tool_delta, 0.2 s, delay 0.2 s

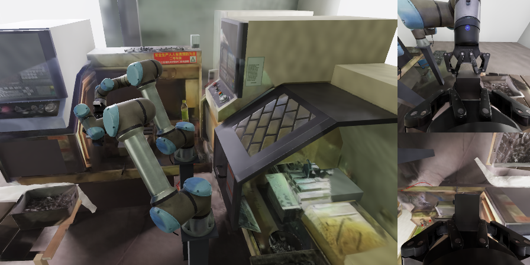R -635 739 1366, -9 79 60, -99 0 -14, 52. L -639 718 1395, 11 62 -78, -99 0 -14, 52. Camera 1223, 0 47 88, 100 0 0

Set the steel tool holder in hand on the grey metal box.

R487497505500489500460 L499496488500490501460
